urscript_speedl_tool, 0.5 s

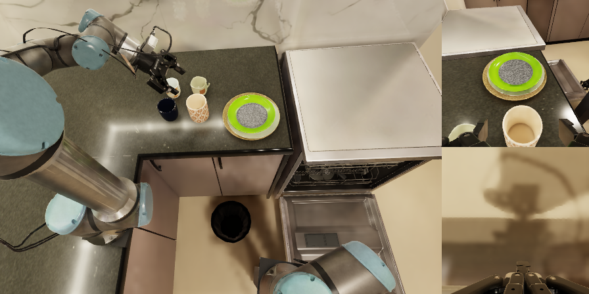R 431 1556 -242, -1 65 76, -100 0 -2, 0. L -185 617 562, 69 72 -12, -17 0 -98, 87. Camera 1662, -6 89 44, 100 7 0

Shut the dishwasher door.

speedl(in_tool([-0.007, 0.000, -0.008, 0.00, 0.00, 0.00]), a=5) # right
rq_move(255) # right
speedl(in_tool([0.000, 0.000, 0.000, 0.00, 0.00, 0.00]), a=5) # left
rq_move(0) # left
